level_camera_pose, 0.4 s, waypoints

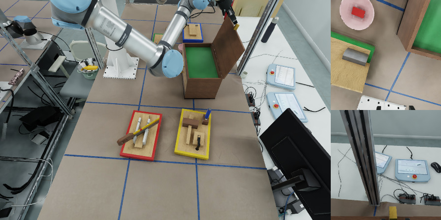R 414 514 1006, 65 76 1, 2 0 -100, 30. L 106 643 1231, -35 93 -12, 29 -2 -96, 42. Camera 1006, 1 82 57, 100 -1 0
R604629502565576501502500400030 L527661558465593488529498404042

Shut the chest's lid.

R611637502565576501501500400030 L526661558
